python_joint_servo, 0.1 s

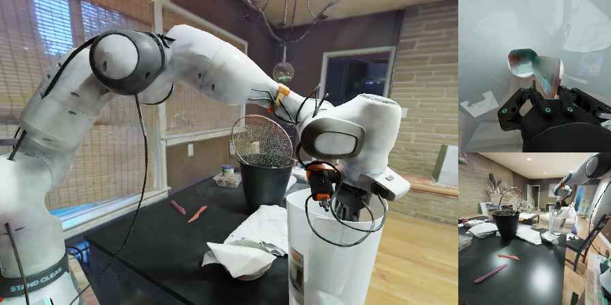R joints -34 34 -13 -85 23 118 2, 546 -465 214, 17 14 -97, 82 52 22, 50. Camera -18 -613 530, 70 68 -21, 70 -71 2
arm.servo_j([-0.595, 0.596, -0.233, -1.479, 0.402, 2.061, 0.037])
arm.gripper.move(0.050)

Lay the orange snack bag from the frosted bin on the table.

arm.servo_j([-0.575, 0.585, -0.244, -1.506, 0.375, 2.095, 0.041])
arm.gripper.move(0.008)
